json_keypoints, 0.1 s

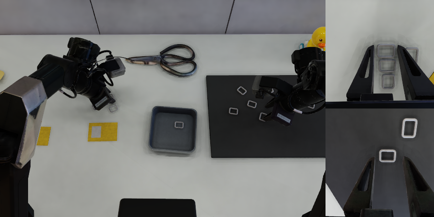R 361 -282 47, 10 33 -94, 94 -34 -1, 36. L 416 154 17, 21 -36 -91, -86 -51 1, 32. Camera -14 -11 855, 42 1 -91, 2 -100 0
{"right": {"points": [348.8, -321.3, 160.0, 334.8, -272.8, 47.6, 387.8, -291.7, 47.0]}, "left": {"points": [390.9, 197.6, 125.6, 393.8, 140.8, 16.8, 438.1, 167.0, 16.5]}}

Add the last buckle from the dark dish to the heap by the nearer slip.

{"right": {"points": [348.7, -321.3, 160.1, 334.6, -272.7, 47.7, 388.0, -291.9, 47.0]}, "left": {"points": [389.5, 195.7, 132.0, 392.5, 139.0, 23.2, 436.5, 164.9, 22.9]}}
